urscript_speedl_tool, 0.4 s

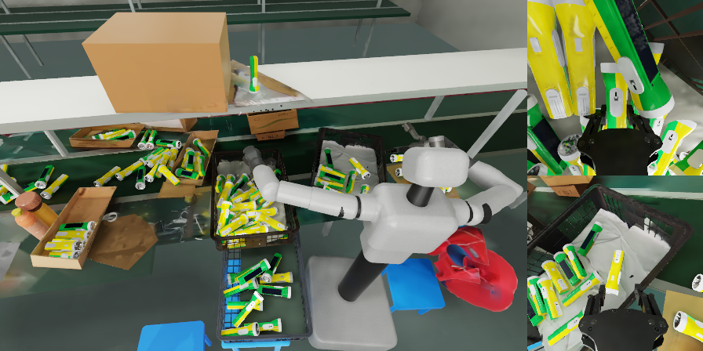R 707 976 1072, -51 67 55, 83 21 51, 50. L -1 1142 917, 19 98 -2, 70 -15 -70, 34. Camera 1195, 1 74 67, 100 -1 0

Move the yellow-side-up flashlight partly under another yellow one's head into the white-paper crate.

speedl(in_tool([0.000, 0.000, 0.000, 0.00, 0.00, 0.00]), a=5) # right
rq_move(77) # right
speedl(in_tool([0.004, -0.002, -0.004, 0.01, -0.01, 0.00]), a=5) # left
rq_move(255) # left
